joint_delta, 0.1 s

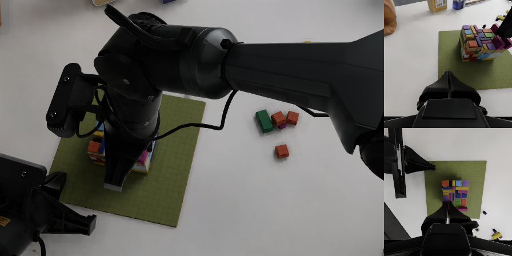R joints 63 117 -81 6 52 -19, 272 23 72, 4 15 -99, 88 -47 -3, 0. L joints -32 103 -15 1 -43 2, 271 132 13, 62 -40 -68, -54 -84 0, 0. Camera 8 -3 688, 39 -9 -92, -27 -96 -2

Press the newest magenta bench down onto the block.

R501508514503479492500 L500497497500524498500
